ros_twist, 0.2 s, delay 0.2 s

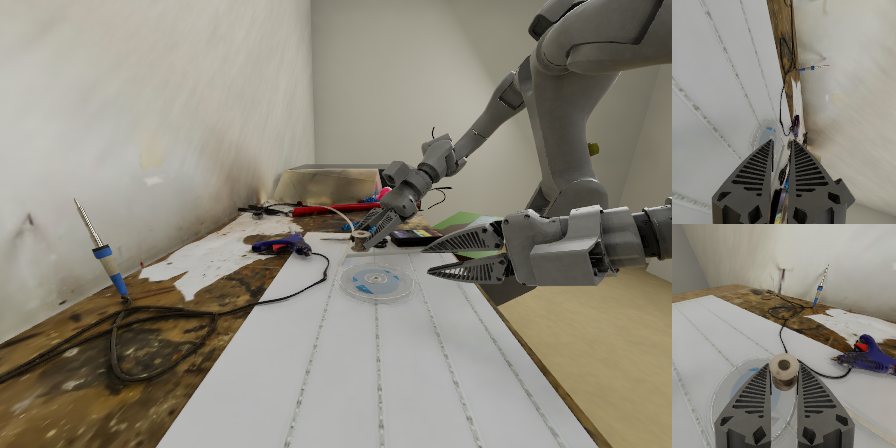R 373 289 102, 47 67 -57, 82 -57 1, 48. L 195 432 137, 90 -24 -38, 36 -10 93, 30. Camera 176 886 327, 39 -88 -28, -91 -41 -1

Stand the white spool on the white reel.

right_twist: {linear: {x: -0.030, y: 0.019, z: -0.100}, angular: {x: 0.01, y: 0.00, z: 0.06}}
right_gripper: {position: 0.005}
left_twist: {linear: {x: 0.000, y: 0.000, z: 0.000}, angular: {x: 0.00, y: 0.00, z: 0.00}}
left_gripper: {position: 0.034}
